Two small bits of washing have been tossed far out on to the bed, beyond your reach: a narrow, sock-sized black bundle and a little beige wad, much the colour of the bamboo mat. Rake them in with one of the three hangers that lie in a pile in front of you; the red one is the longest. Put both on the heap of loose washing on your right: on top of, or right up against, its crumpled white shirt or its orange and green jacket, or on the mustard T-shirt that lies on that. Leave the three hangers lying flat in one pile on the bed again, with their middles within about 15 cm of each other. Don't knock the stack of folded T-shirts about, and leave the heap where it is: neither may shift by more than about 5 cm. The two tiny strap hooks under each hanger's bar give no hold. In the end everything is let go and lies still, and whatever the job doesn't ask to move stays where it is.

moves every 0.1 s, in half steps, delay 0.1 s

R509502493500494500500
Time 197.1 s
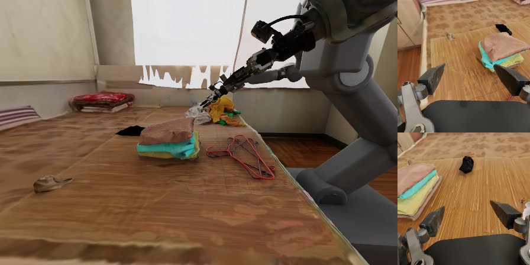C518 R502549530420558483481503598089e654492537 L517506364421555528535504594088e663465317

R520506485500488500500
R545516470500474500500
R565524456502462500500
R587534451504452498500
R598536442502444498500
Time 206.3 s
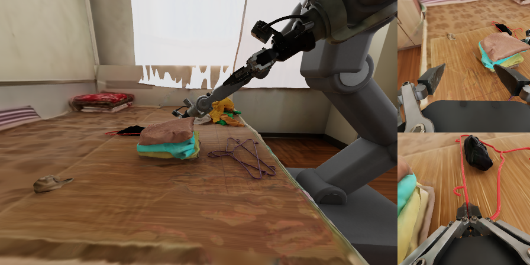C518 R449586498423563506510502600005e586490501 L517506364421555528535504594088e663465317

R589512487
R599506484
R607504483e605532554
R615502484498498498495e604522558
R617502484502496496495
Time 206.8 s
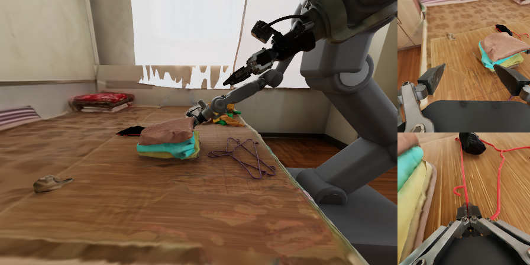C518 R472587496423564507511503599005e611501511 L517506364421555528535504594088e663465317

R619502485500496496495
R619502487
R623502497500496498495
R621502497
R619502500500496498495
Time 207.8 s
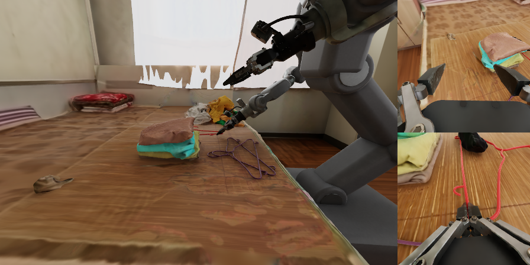C518 R529586495424565501504503600005e658495531 L517506364421555528535504594088e663465317

R559502505
R539502503500498500495
R519500504
R506500503
hold
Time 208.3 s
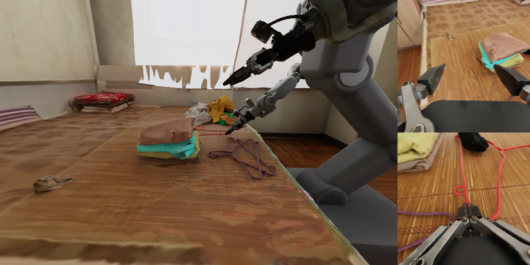C518 R540586496424566500502502600005e665491535 L517506364421555528535504594088e663465317

hold
R486500502
R472500501500498500495
R440498503
R418498504500498500495
R414488504500496502495
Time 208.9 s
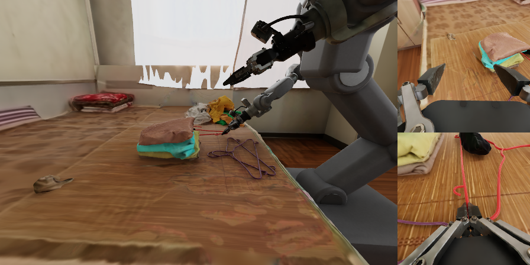C518 R533586496425566499500502600005e661492534 L517506364421555528535504594088e663465317

R420480508503498506495
R446446507504500514495
R468416502507498521495
R506404501501484528495
R535406504495470529495e555434572
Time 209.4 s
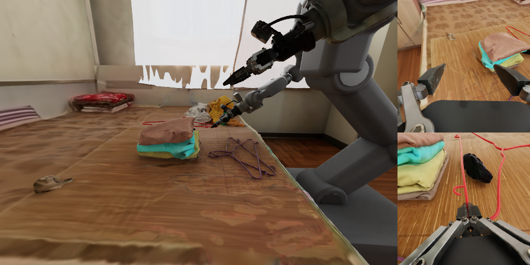C518 R518572496417555497496500600005e655492537 L517506364421555528535504594088e663465317

R567434518495458523495
R577450521492452521495
R584466524494448517495
R583472522496448515495
R579480517497448510495
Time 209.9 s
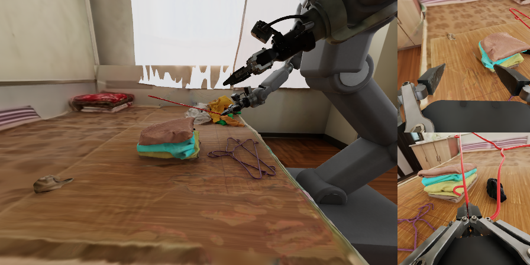C518 R534554496417534456455504589005e663473556 L517506364421555528535504594088e663465317

R575488507499446508495
R570496497501446506495
R565502490504446503495e477500507
R558510481506446501495e474514499
R549510476506448501495
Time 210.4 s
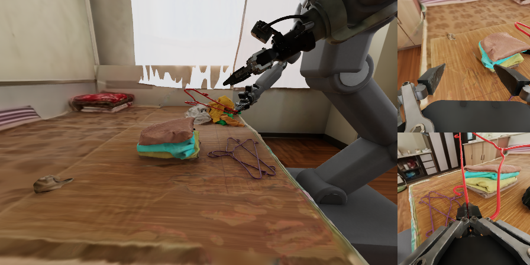C518 R555551492449529419416501554005e657464564 L517506364421555528535504594088e663465317

R550512468508446501495
R552514465508446499495
R542530467512452499495
R532548468516456500495e456546473
R513568472522472499495e466550468
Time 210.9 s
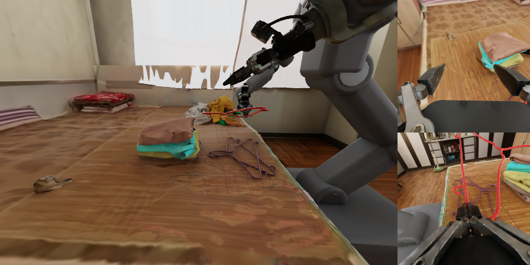C518 R570557484493538408400499508005e646470562 L517506364421555528535504594088e663465317

R487584479524488499495
R484588488524496499495
R483590490524500499495
R489574493518500500495
R491558493510500501495
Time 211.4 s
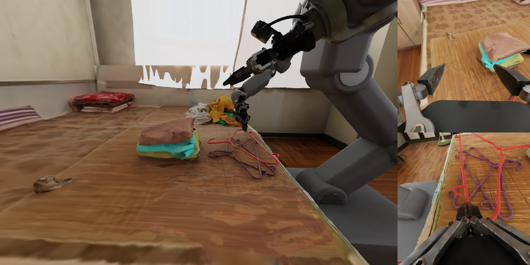C518 R569579481502558418400500497005e639480555 L517506364421555528535504594088e663465317

R496542497
R498530498
R500516500502500498530
R500506500502500498530
R500502500500500500525
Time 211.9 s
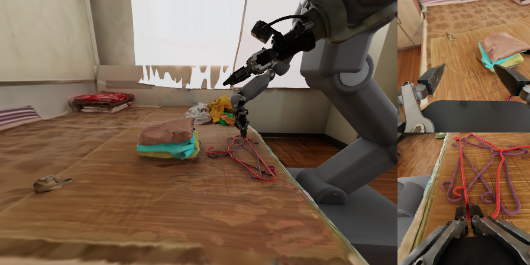C518 R568586481502561420400500497018e637483551 L517506364421555528535504594088e663465317

R502502498500500500509
hold
hold
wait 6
R500486500
R500472500
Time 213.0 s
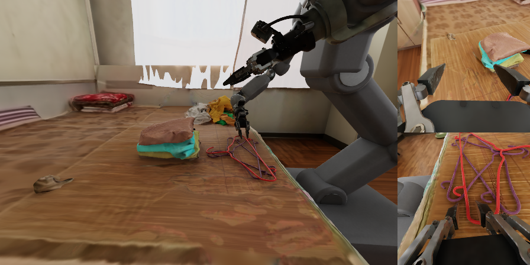C518 R568586480502561421400500497034e637483552 L517506364421555528535504594088e663465317

R489436505500504500500
R481408508502508500500
R434420524508526497518
R393446535513542492518
R374466542515550490528
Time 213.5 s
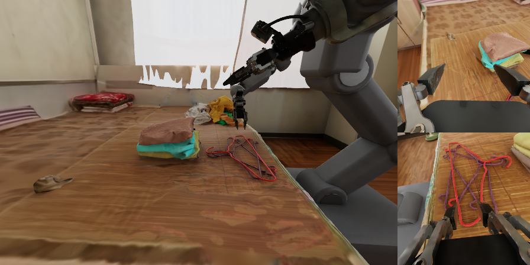C518 R559572484493564424401504513043e640476558 L517506364421555528535504594088e663465317

R366474543515552490519
R364476543515552492524
R364474539513552492516
R363474537513554492516
R359474537513554492510
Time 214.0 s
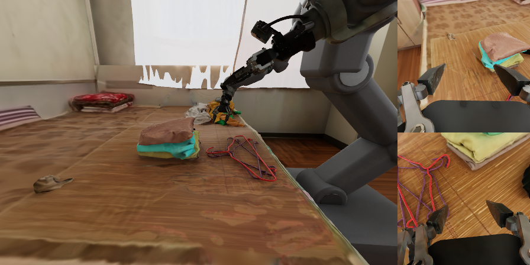C518 R527569496468577445420509559078e634478556 L517506364421555528535504594088e663465317

R361472535513552492508
R357474538513554492500
R365474535511550493500
R373490564522552485500e316356547
R384494573524548485500e334380512
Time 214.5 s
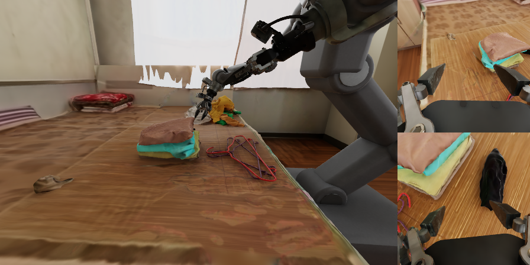C518 R496564501455584468454509588087e613476553 L517506364421555528535504594088e663465317

R394490571525544487500e359406485
R420482554517528494500e409444479
R450484522508512499500
R481498512504506500500
R494500503
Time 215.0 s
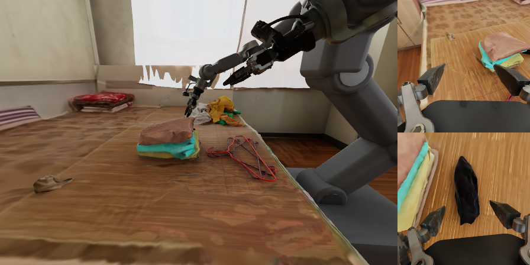C518 R478562512457590491479500598087e589461552 L517506364421555528535504594088e663465317

hold
hold
hold
R498510500
R496524498
R494548497
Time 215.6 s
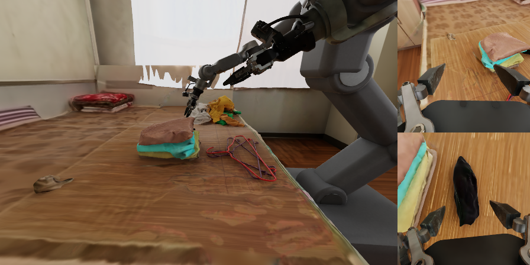C518 R477564512457590491480500598087e588462550 L517506364421555528535504594088e663465317

R494566497498502498500e470504471
R496568498e468502470
R491556507
R486550504
R488552501
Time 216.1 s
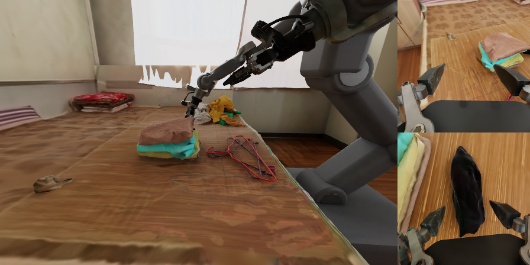C518 R475578511457590490480501598087e583464543 L517506364421555528535504594088e663465317

R492554503
R494554503
R494542503e480508466
R496532502e483502474
R495512507504500502460
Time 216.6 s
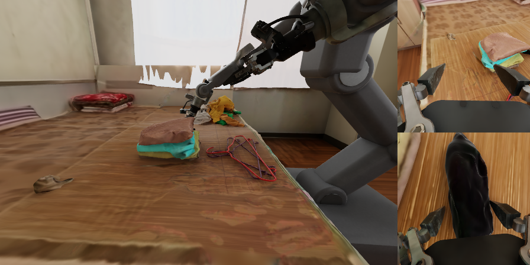C518 R474590510457590490480501598087e578468534 L517506364421555528535504594088e663465317

R497502504502502502460
R498498498500500500460
R500498498498500500460
R500498498498500500460
R498500498500500500460
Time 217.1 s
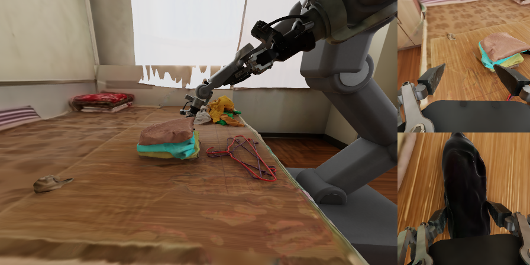C518 R473591511457590492481500598073e577468533 L517506364421555528535504594088e663465317

hold
hold
hold
hold
R500486500498500502490
R500474500
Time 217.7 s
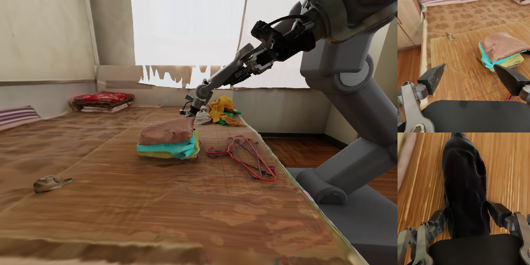C518 R473591511457590491481500598073e578468534 L517506364421555528535504594088e663465317

R498440502499500506490
R496414500499500510490
R497388512495502513490
R501376522496504515490
R503382558497508512490
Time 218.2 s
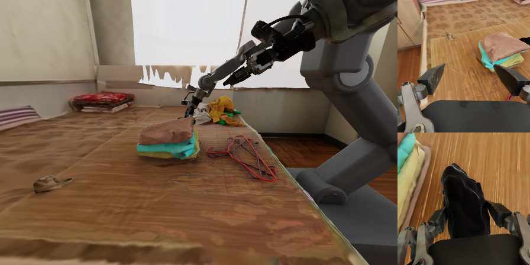C518 R474572513451586491482500598073e584461547 L517506364421555528535504594088e663465317

R507394576497512510490
R509416606501518506490e545446559
R512434615500518504490e540450549
R513444623502518504490
R515450625502520502490
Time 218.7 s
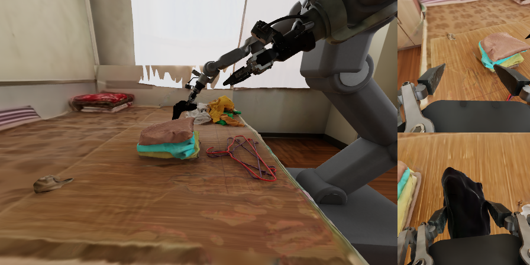C518 R476551536445583497496500600073e596449562 L517506364421555528535504594088e663465317

R513454625500522502490
R512456628500522504490
R514466635502522504490
R514470635502522502490
R514478635500522502490
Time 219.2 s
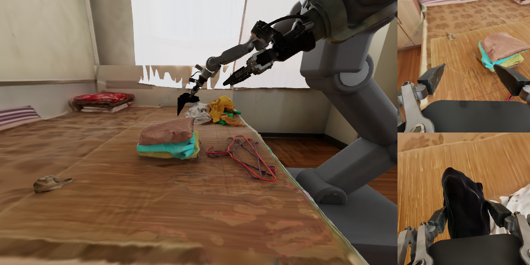C518 R480542567444582508514500599073e605443569 L517506364421555528535504594088e663465317

R515482637500522502490
R519492641502522502490
R517496641502522502490
R519502641502522504490
R519504641502522504490
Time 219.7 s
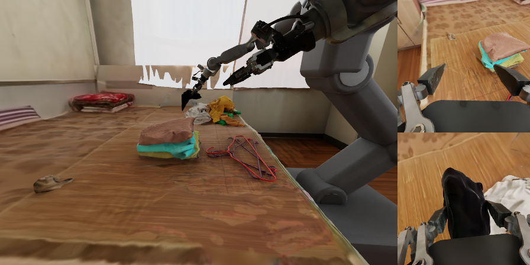C518 R484540600445582518531500595073e607441570 L517506364421555528535504594088e663465317

R524518630502522502490
R529526625502520500490
R540550584500514500490
R551566552502512500490
R556584509502506498490
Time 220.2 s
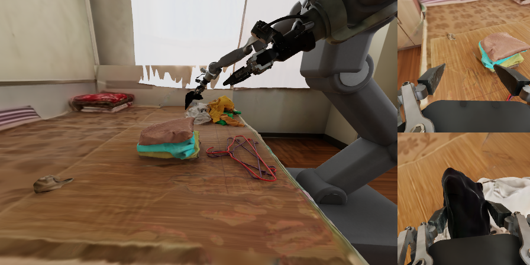C518 R491546627446580527546501589073e603446567 L517506364421555528535504594088e663465317

R551584486
R546580478
R542574481
R527562487
R517554490
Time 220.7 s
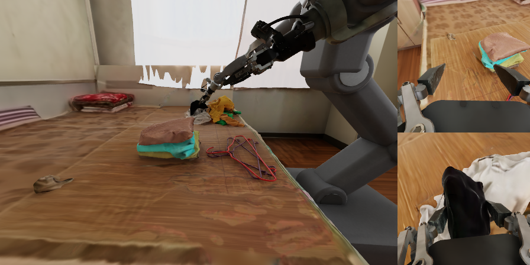C518 R501565624447580528547500588073e606452566 L517506364421555528535504594088e663465317

R508538497
R506530503
R505514505500502500516
R505506505500502500516
R505500505500500500513
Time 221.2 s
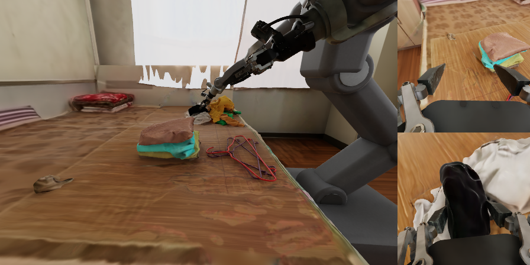C518 R502573623447580528547501588078e604457563 L517506364421555528535504594088e663465317

R502500504500500500505
hold
R502500504
R502500504
hold
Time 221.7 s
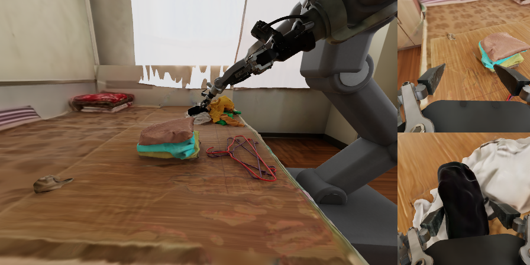C518 R503573623447580527547501588087e604457563 L517506364421555528535504594088e663464317

hold
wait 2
R500486500 L508510503500506500500
R500472500 L519522508500512500500
R498434498 L542554511500526498500e511440471
R495404493 L560576517500540496500e504430465
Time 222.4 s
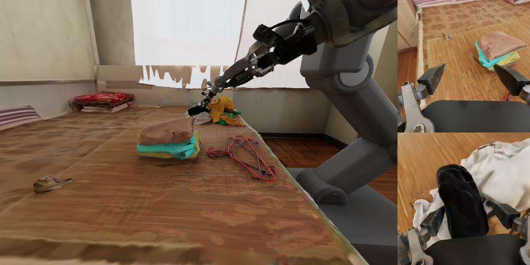C518 R504569624448581528547500588087e607454565 L520508367423553534543503590088e663462315

R489388459501492506500 L580604512495548493495
R485390423501486508500 L587610518497554494495
R485432379499478508500 L593616521499556494488
R485466357499474510500 L591618517497554494490
R491496346499472510500 L587614518497554494481
